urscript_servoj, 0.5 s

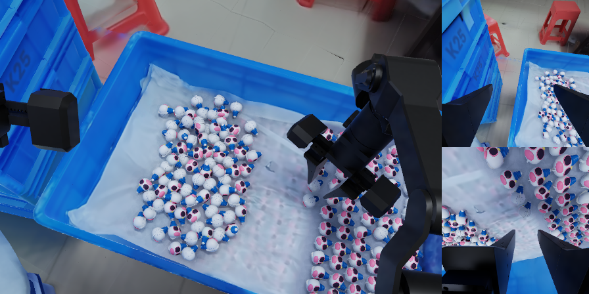R joints 2 130 112 -89 -13 38, 370 -178 76, -29 22 -93, -61 -79 0, 31. L joints 0 71 74 -44 0 0, 358 233 282, 75 1 -66, 1 -100 1, 86. Camera 161 -42 670, 39 7 -92, 17 -99 0
servoj([0.0291, 2.2693, 1.9532, -1.5481, -0.2329, 0.6562]) # right
rq_move(164) # right
servoj([0.0079, 1.2445, 1.2992, -0.7717, 0.0018, -0.0068]) # left
rq_move(0) # left

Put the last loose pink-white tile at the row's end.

halt
